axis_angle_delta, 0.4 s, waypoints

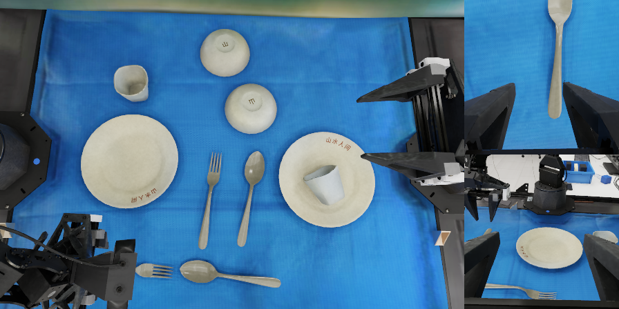R -10 -176 312, -3 100 0, 100 3 4, 67. L -189 216 105, -1 -15 -99, -100 5 1, 37. Camera -137 6 678, 24 -2 -97, 1 -100 2

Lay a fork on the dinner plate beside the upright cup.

right position: 0.0 0.0 0.0; rotation: 0.74 0.62 -0.26 0.1
left position: -1.5 0.1 -1.6; rotation: -0.93 0.00 -0.36 1.4; gripper: 3.8
